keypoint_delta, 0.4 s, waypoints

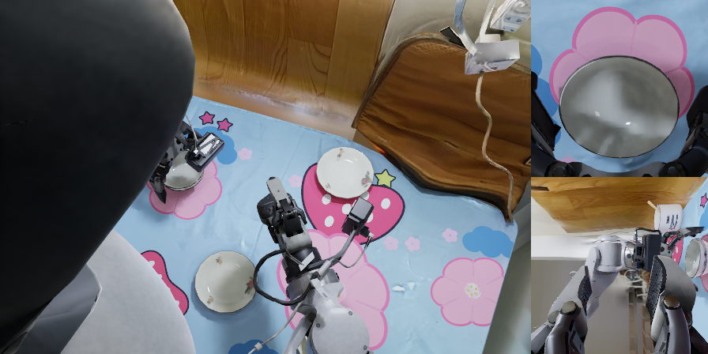R 12 741 335, -34 0 94, 0 100 0, 52. L -155 922 444, 34 89 -29, -58 -4 -81, 119. Camera 950, 0 90 43, 100 0 0

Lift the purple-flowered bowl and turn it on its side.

R500500500500504500500495500 L499500502509503517487501485
